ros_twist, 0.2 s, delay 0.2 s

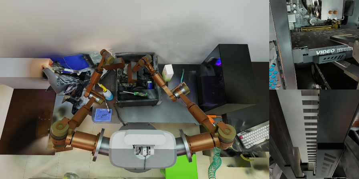R 503 109 145, -3 40 -92, -100 -5 1, 36. L 540 176 220, 3 -25 -97, 7 -97 25, 64. Camera -2 42 1373, 31 0 -95, 1 -100 0

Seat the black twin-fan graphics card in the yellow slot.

right_twist: {linear: {x: 0.001, y: 0.011, z: -0.006}, angular: {x: 0.00, y: 0.00, z: 0.00}}
right_gripper: {position: 0.000}
left_twist: {linear: {x: 0.000, y: 0.000, z: 0.000}, angular: {x: 0.00, y: 0.00, z: 0.00}}
left_gripper: {position: 0.064}
